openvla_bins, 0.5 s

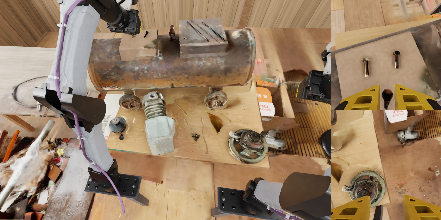R 404 -41 469, 22 15 96, 94 24 -25, 29. L -108 -281 585, 27 -14 95, 95 21 -24, 10. Camera 694, -7 -55 -83

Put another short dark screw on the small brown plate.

128 128 128 128 128 128 79 130 129 139 122 127 129 15
